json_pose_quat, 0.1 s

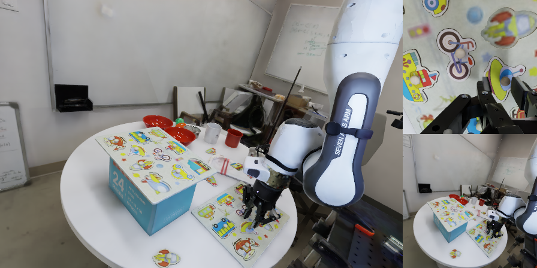R 366 5 35, 2 0 -100, -96 27 -2, 31. Camera 254 499 485, 56 -72 -42, -69 -68 24
{"arm": {"position": [0.366, 0.005, 0.035], "rotation": [0.008, -0.605, 0.796, -0.005], "gripper": 0.031}}

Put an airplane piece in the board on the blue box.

{"arm": {"position": [0.377, -0.032, 0.068], "rotation": [0.000, -0.608, 0.794, 0.001], "gripper": 0.030}}
